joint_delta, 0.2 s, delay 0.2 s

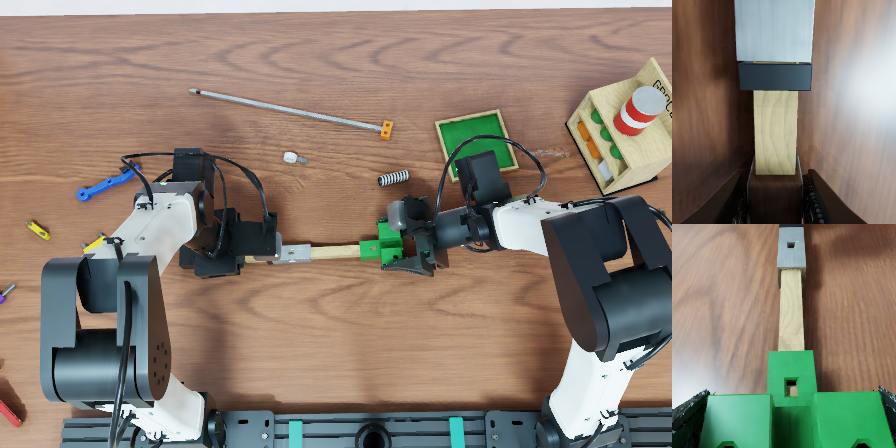R joints 17 114 49 -4 -60 -65, 291 -19 39, -6 88 -47, 100 6 -1, 74. L joints 0 102 52 -41 11 88, 278 226 18, 1 -17 -99, -100 -6 0, 22. Camera 22 31 905, 33 3 -94, 0 -100 -4

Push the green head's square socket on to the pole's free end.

R521488496524533538497 L500500500500500500478
